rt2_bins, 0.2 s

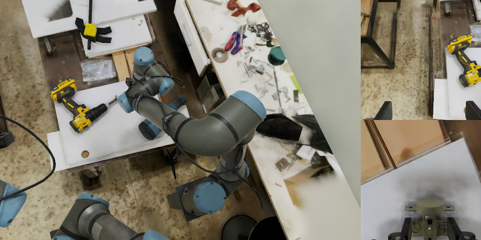R 577 -174 50, 0 0 -100, -41 -91 0, 46. L 372 336 439, 49 1 -87, 2 -100 -1, 88. Camera 79 9 1216, 24 -26 -94, -33 -93 18

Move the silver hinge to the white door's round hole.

0 128 128 128 128 128 128 238 128 128 128 128 128 128 0
